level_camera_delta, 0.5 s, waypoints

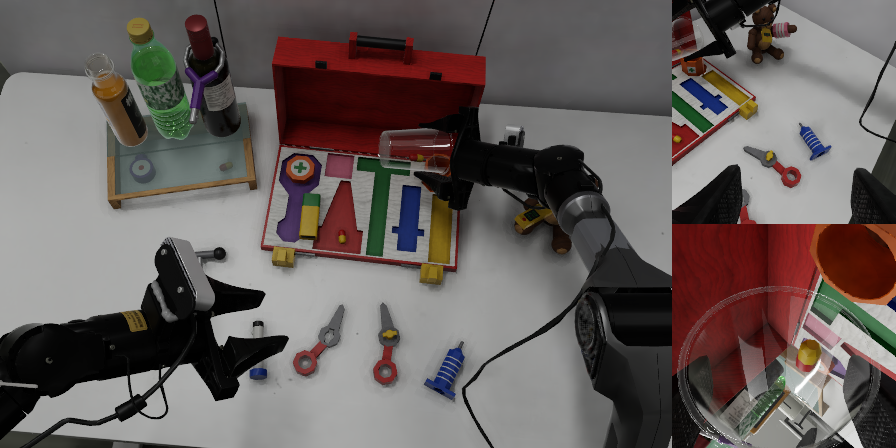R 134 849 519, -64 55 54, -6 66 -75, 67. L -74 666 202, 81 52 29, 45 -22 -86, 54. Camera 954, 0 91 42, 100 0 0

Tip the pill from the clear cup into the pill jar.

R505501501496499521497 L500500500500500500501
